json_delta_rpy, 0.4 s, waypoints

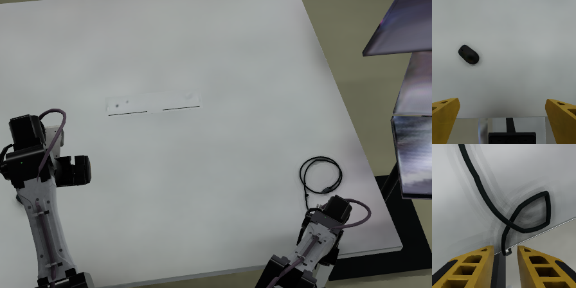R 123 -323 21, 18 -9 -98, -44 -90 0, 23. L 271 269 301, 47 -2 -88, -1 -100 1, 94. Camera -396 1 1326, 56 -7 -82, -13 -99 0

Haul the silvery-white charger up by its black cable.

{"right": {"position": {"x": 1.1, "y": 1.1, "z": -12.8}, "rotation": {"roll": 0.2, "pitch": 0.1, "yaw": -0.8}}}
